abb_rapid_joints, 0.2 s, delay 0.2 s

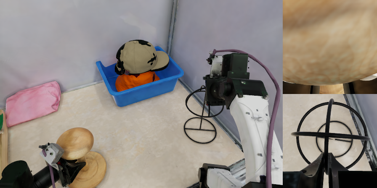R joints -32 51 57 -48 -7 -7, 225 -428 237, 69 -28 -67, -37 -93 1, 6. L joints -26 89 16 60 37 4, 267 66 98, 44 -88 -18, -89 -46 6, 28. Camera -114 -7 736, 65 -30 -70, -42 -91 -1
T_ROB_R: MoveAbsJ [-31.7,51.5,57.5,-48.1,-6.5,-7.1], vmax, fine, tool0;
T_ROB_R: g_MoveTo 5.7;
T_ROB_L: MoveAbsJ [-26.2,88.7,16.0,59.9,37.0,4.2], vmax, fine, tool0;
T_ROB_L: g_MoveTo 28.2;

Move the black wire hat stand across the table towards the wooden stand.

T_ROB_R: MoveAbsJ [-30.1,52.8,63.7,-53.4,-5.7,-5.9], vmax, fine, tool0;
T_ROB_R: g_MoveTo 0.0;
T_ROB_L: MoveAbsJ [-26.2,86.7,17.1,60.5,38.6,4.5], vmax, fine, tool0;
T_ROB_L: g_MoveTo 0.0;
